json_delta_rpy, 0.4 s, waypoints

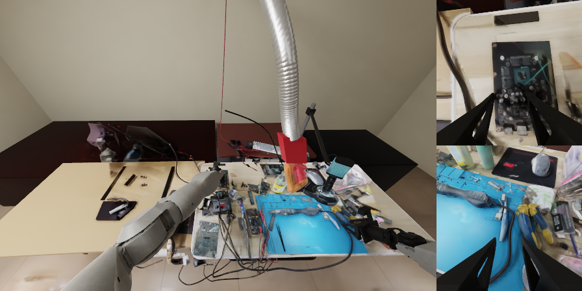R 460 -591 65, 67 21 -72, 31 -95 1, 46. L 773 57 18, 48 -3 -87, -8 -100 -1, 59. Base. Camera 152 63 812, 78 -2 -63, -2 -100 1

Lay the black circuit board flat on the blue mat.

{"right": {"position": {"x": 0.3, "y": 0.6, "z": 0.5}, "rotation": {"roll": -0.4, "pitch": -0.3, "yaw": 0.0}, "grip": 0.52}, "left": {"position": {"x": 0.0, "y": -2.0, "z": 0.0}, "grip": 0.20}, "base": {"forward": -0.1, "left": 0.0, "turn_left": 0.0}}
